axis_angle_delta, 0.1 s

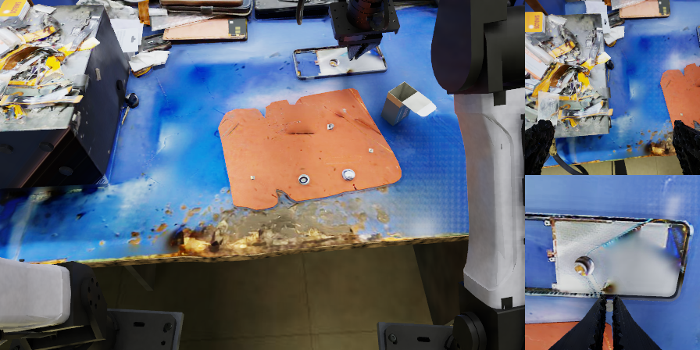R 494 -116 46, 17 3 -98, 17 -99 0, 8. L 275 273 318, 49 -1 -87, 0 -100 1, 94. Camera -82 -3 545, 53 6 -85, 6 -100 -3

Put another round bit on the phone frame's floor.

right position: 1.1 -0.4 0.0; rotation: 0.10 -0.83 0.54 2.8; gripper: 0.4
left position: 0.0 0.0 0.0
